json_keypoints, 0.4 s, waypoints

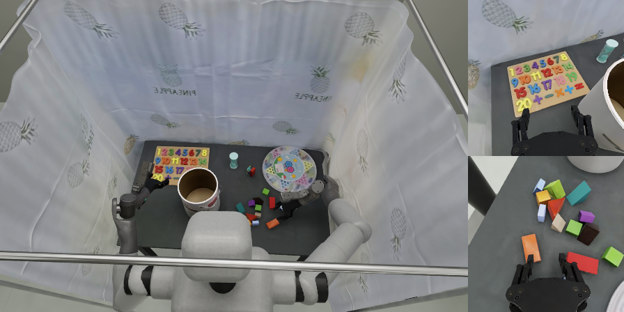R 382 -223 50, -22 68 -70, 95 32 1, 45. L 471 329 211, 79 -20 -58, -25 -97 -1, 72. Camera -121 -33 1366, 53 2 -85, 4 -100 0
{"right": {"points": [408.9, -304.7, 133.7, 351.4, -233.4, 49.6, 413.1, -212.8, 50.0]}, "left": {"points": [375.8, 352.8, 280.3, 459.4, 284.4, 210.5, 482.3, 373.9, 211.4]}}

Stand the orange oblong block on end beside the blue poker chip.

{"right": {"points": [397.8, -302.7, 134.4, 330.4, -242.2, 49.2, 387.5, -212.3, 49.8]}}
